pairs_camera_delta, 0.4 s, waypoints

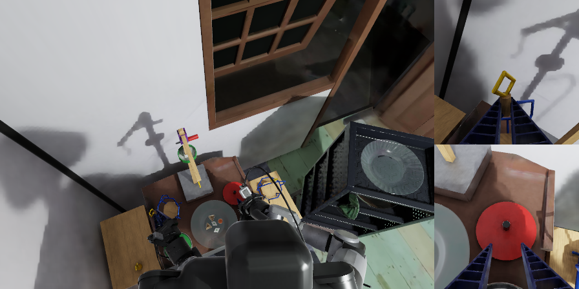R 121 262 1289, -42 -19 88, 79 -55 26, 41. L -266 293 1115, -61 -70 39, 70 -70 -17, 14. Camera 1342, -1 -46 -89

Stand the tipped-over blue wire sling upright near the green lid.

R: position x=+0 y=+0 z=+0 rotation rx=+0.0 ry=-0.1 rz=-0.1 grip=+1 | L: position x=+13 y=-6 z=+10 rotation rx=-2.3 ry=-2.8 rz=+16.9 grip=-14
